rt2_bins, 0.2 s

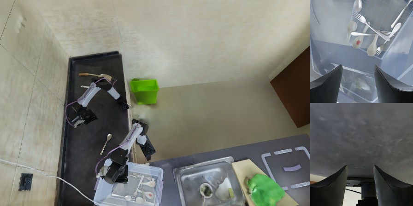R 263 -150 86, -4 -2 -100, 18 -98 1, 42. L 215 435 269, 30 27 -91, -36 -85 -37, 51. Camera 81 564 1363, -23 -40 -89, -87 49 0

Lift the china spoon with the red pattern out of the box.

0 130 146 126 128 127 139 131 122 145 113 131 136 120 103
